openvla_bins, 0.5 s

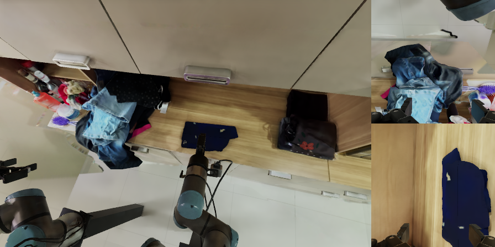R 75 84 733, 20 -53 82, -1 84 54, 88. L -592 148 609, 19 -11 98, -97 -17 17, 88. Camera 857, -11 -38 -92

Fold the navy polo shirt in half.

128 128 128 128 128 129 254 128 128 128 128 128 128 255
